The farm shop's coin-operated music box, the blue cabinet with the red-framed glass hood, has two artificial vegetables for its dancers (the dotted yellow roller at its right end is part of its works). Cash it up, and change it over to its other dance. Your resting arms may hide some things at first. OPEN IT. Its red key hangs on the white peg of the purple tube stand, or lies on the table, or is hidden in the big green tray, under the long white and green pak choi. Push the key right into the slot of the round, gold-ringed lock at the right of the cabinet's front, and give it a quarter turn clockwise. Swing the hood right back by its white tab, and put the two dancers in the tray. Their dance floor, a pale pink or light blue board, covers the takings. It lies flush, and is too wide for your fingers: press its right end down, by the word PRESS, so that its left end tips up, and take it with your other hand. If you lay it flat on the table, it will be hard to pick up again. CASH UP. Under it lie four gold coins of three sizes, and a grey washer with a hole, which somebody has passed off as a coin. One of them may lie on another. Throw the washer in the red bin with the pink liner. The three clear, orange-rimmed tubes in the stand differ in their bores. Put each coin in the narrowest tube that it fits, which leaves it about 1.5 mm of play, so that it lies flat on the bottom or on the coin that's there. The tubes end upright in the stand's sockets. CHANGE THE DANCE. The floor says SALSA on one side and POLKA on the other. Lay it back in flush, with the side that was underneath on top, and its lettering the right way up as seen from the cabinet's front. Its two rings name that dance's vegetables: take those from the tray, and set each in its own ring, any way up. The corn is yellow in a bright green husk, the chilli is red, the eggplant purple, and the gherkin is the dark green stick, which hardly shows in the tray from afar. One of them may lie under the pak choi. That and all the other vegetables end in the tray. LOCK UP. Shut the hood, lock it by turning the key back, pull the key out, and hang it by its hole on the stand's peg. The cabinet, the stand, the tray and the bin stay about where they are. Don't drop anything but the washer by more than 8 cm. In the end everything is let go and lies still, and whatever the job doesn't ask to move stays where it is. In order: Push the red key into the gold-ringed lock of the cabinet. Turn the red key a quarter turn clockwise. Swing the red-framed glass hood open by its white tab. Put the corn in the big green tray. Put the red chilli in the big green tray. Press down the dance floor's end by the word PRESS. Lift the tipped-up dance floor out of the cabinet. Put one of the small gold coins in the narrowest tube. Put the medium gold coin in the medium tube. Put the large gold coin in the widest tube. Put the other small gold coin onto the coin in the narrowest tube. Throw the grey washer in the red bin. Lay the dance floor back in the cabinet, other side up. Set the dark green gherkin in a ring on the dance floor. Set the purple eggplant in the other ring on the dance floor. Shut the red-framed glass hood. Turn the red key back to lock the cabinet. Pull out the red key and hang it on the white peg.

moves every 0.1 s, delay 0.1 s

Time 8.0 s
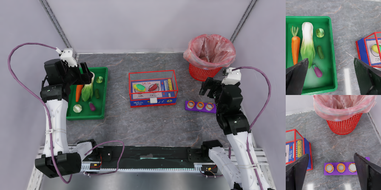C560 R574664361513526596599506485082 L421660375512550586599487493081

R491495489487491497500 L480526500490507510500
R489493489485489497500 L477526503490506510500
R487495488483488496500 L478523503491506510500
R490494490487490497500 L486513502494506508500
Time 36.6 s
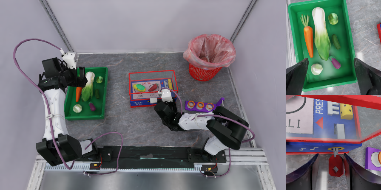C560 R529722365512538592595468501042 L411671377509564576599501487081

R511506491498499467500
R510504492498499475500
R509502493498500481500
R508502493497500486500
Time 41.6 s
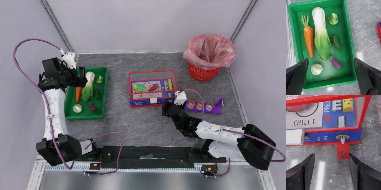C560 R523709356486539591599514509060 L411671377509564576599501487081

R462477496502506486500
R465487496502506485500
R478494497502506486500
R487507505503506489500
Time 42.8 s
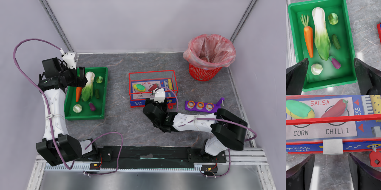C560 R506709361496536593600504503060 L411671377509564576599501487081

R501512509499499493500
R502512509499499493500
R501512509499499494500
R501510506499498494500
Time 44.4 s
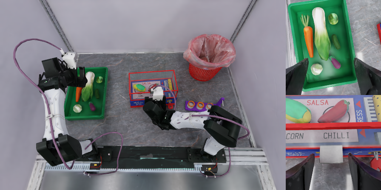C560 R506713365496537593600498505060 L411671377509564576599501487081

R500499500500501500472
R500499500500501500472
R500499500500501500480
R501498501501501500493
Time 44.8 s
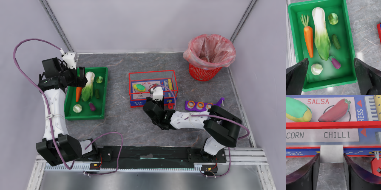C560 R506713365496538593600498505040 L411671377509564576599501487081

R501498501501501500493
R501498500501501500493
R501498500
hold
R501487502
R502476503
R502463507
R502451510
R502440516503501501490
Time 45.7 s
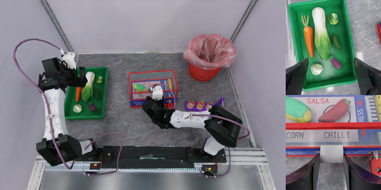C560 R506712365496541591600497506040 L411671377509564576599501487081

R501432522505501502490
R501426530507502503490
R501434528509503504490
R501429534512503505490
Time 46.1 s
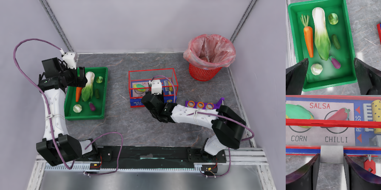C560 R506705366496548588599493508041 L411671377509564576599501487081

R500425544514504506490
R500430542515505507490
R501437538516505508490
R501441542515506508490
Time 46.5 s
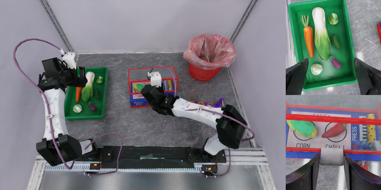C560 R506695371495548587599492510041 L411671377509564576599501487081

R500443550514505507490
R500445548513505507490
R500449553512505506490
R500461551510504504490
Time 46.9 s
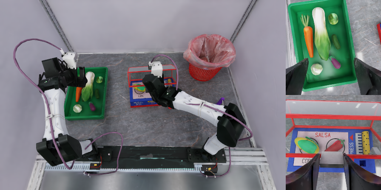C560 R505684381495543590600497507040 L411671377509564576599501487081

R499465555508503502490
R500473546506502501490
R500480545505501500490
R500485545504500501490
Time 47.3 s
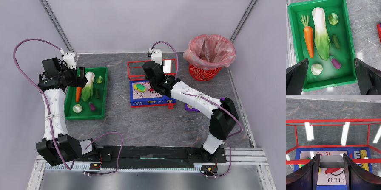C560 R504677394497540592600497505040 L411671377509564576599501487081

R500488539504500501490
R500492542503500501490
R500495544
R500496540
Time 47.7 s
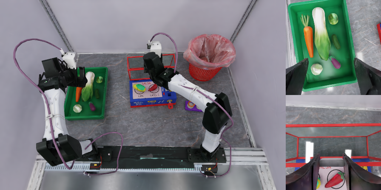C560 R504675405496539592600498505040 L411671377509564576599501487081

R500500539
R501502534
R501504533
R501504528
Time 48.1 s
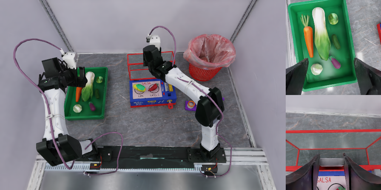C560 R503676416496538592600498505040 L411671377509564576599501487081

R501504523
R502504520
R502504519
R502504517
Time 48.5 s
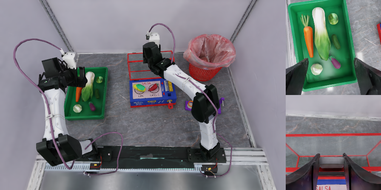C560 R503677420496538592600498505040 L411671377509564576599501487081

R502504516
R502503516
R502504516
R502503515
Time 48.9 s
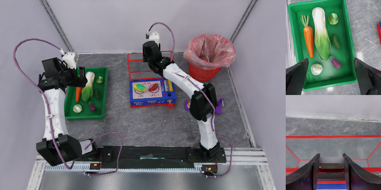C560 R503678423496538592600498505040 L411671377509564576599501487081

R502501511
R503500508
R503499506
R503499506
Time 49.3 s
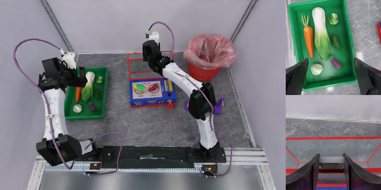C560 R502679425496538592600498505040 L411671377509564576599501487081

R503499506
R503499506
R503499505
R503498504
R503498502
R502497502
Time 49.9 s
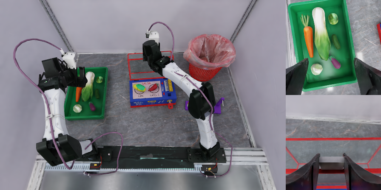C560 R502680426495538592600498506040 L411671377509564576599501487081

R503497501
R502497501
R502497501
R502497500
R502497500
R502497500
R502497500
R502497500
R502497500
R502497500
R502497500
R502497500
R502498500
R502497500
R502498500
R502497500501501500517 L509503501499504500491
R502497500501501500517 L517506502499509501491
R502497500501501500515 L530509503497517503493
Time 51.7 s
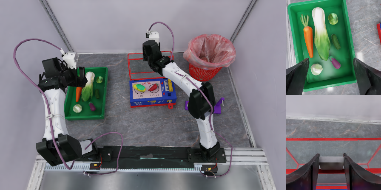C560 R503680427496538593600498505049 L412671377510564576599501486076

R495498497 L538513504496522505500
R494485489 L540515503495524505500
R494473481 L537513502495524505500
R494465476 L530509501497521504500
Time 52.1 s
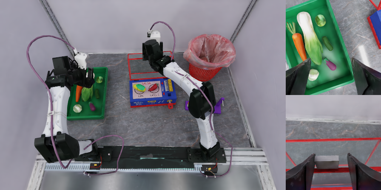C560 R504680427498538593600498504057 L423675379522567571594504467072

R495457464 L530506502497521504500
R497451455 L533504502498522504500
R498452456502498502500 L530503502498520504500
R501462452501496502460 L530504501498519504500
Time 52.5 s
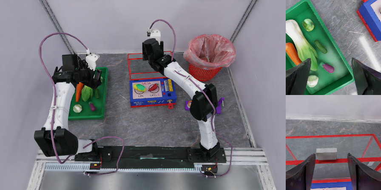C560 R507668421501535594600497500057 L434678380533571562584507447072

R497485447497493501460 L528504500498518504500
R494507443492490498460 L530504501498519503500
R496517444490487497482 L530505501497520503500
R501519446490485498488 L530505500497520503500
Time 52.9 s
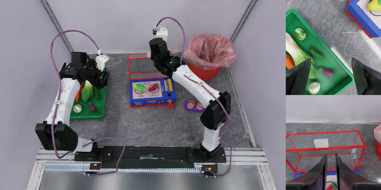C560 R511661408500535594600496501000 L442680381540574554574509433072

R506520447490483498500 L530505500497520503500
R508521449489479499500 L531505498497520503500
R508523452489477498500 L531504499496521503500
R509528454488476497500 L531505498496521503500
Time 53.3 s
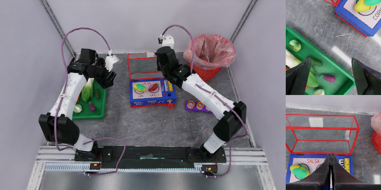C560 R518663394492540591599496511000 L451681382546577544560510421072

R510532455488476496500 L531505498496521503500
R508534454487474496500 L530506496496520504500
R508534453487474496500 L530506495496520504500
R500528464489478497500 L521504495496515502500
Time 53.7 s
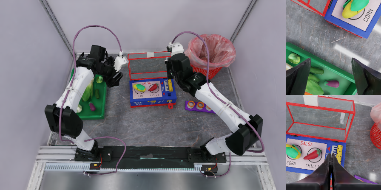C560 R528668384482546587597494524000 L460683384550580534544511411072

R500529463489478497500 L520504495496515502500
R500533462489477497500 L521505495495516502500
R507540456487476497500 L527504496495519503500
R508543455487476497500 L531506495495521503500
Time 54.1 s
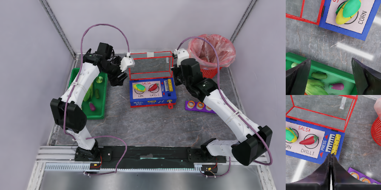C560 R534674376474552582594493534000 L467684385551582526531511405072

R505543457488476498500 L530507493494521503500
R502547458488476498500 L528506491494520503500
R495540467489479499500 L519504491494515502500
R496537465489479499500 L523505490494517503500
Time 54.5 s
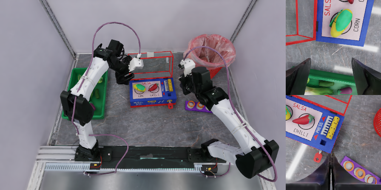C560 R542683367468558575589492545000 L476685386551584515513510401072

R499535463490478500500 L528507490493521504500
R498532466490481500500 L525506491493518503500
R493525472491483501500 L523518489492517503500
R484517480493485502500 L515525486492515504500
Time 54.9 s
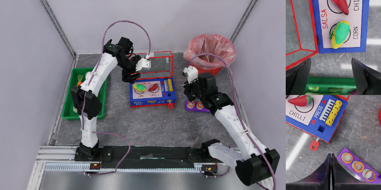C560 R546687361463561570585492552000 L484687387550586506497508400072

R483517484493487503500 L513526489493514503500
R484516485493489503500 L515523491494513502500
R485516485493490503500 L512517492495510501500
R487514487494491503500 L509513492496507500500
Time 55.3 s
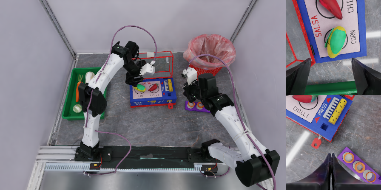C560 R544689360460562567583493556000 L488695386547588497485504401072

R489509490495493502500 L506510492496506500500
R492505494497495502500 L505511492496505500500
R494502497498497501500 L505513493496505500500
R496501499 L506515493496504500500
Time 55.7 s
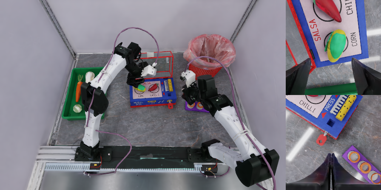C560 R542691357455564563580497560000 L489696386546589496482505402072

R498501500 L505516493495504500500
L505518492495504500500
L504515492495504500500
R500498501 L503513492495503500500
